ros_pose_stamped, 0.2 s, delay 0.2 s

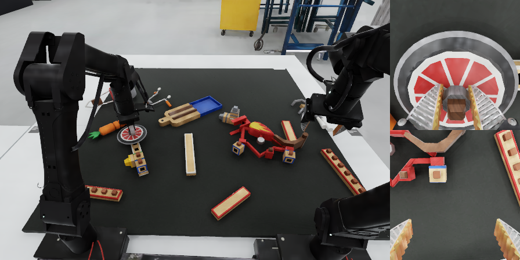R 242 -313 203, 24 -6 -97, -23 -97 0, 70. L 384 263 58, 1 0 -100, -90 -43 -1, 22. Camera -195 -3 566, 75 4 -66, 4 -100 -1
right_pose: {position: {x: 0.2422, y: -0.3129, z: 0.2029}, orientation: {x: 0.985, y: -0.117, z: 0.125, w: 0.017}}
right_gripper: {position: 0.0700}
left_pose: {position: {x: 0.3836, y: 0.2629, z: 0.0576}, orientation: {x: -0.845, y: 0.534, z: -0.003, w: 0.002}}
left_gripper: {position: 0.0216}

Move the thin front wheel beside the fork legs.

right_pose: {position: {x: 0.2422, y: -0.3126, z: 0.2029}, orientation: {x: 0.985, y: -0.117, z: 0.125, w: 0.016}}
left_pose: {position: {x: 0.3763, y: 0.2634, z: 0.0391}, orientation: {x: -0.845, y: 0.534, z: 0.020, w: -0.009}}
left_gripper: {position: 0.0000}
